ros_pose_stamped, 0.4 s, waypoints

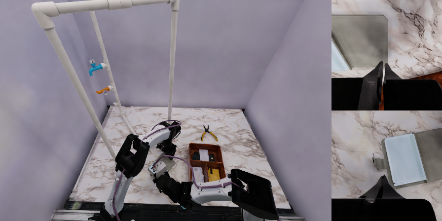R 188 110 48, 66 56 -50, 65 -76 1, 0. L 316 38 28, -1 2 -100, 78 -63 -2, 0. Camera -85 68 834, 71 0 -71, 2 -100 1
right_pose: {position: {x: 0.1876, y: 0.1100, z: 0.0481}, orientation: {x: -0.810, y: -0.303, z: -0.473, w: 0.170}}
right_gripper: {position: 0.0000}
left_pose: {position: {x: 0.3156, y: 0.0379, z: 0.0279}, orientation: {x: -0.902, y: -0.432, z: 0.002, w: 0.010}}
left_gripper: {position: 0.0000}

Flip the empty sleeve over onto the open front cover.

right_pose: {position: {x: 0.1863, y: 0.1104, z: 0.0379}, orientation: {x: -0.810, y: -0.304, z: -0.471, w: 0.171}}
left_pose: {position: {x: 0.3138, y: 0.0381, z: 0.0153}, orientation: {x: -0.902, y: -0.433, z: 0.003, w: 0.009}}
